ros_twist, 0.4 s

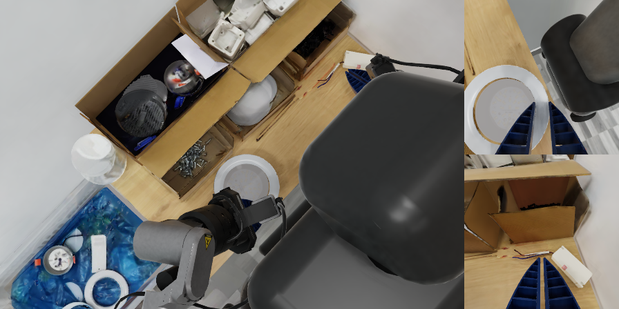R 183 -299 70, 79 -11 -61, -14 -99 0, 4. L 136 41 56, -22 -51 -83, -92 39 0, 18. Camera 131 118 1226, 10 -11 -99, -73 -68 0

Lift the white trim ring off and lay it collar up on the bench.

right_twist: {linear: {x: 0.087, y: 0.188, z: 0.098}, angular: {x: 0.00, y: -0.32, z: 0.48}}
right_gripper: {position: 0.036}
left_twist: {linear: {x: -0.025, y: 0.016, z: 0.140}, angular: {x: -0.36, y: 0.33, z: 0.73}}
left_gripper: {position: 0.000}
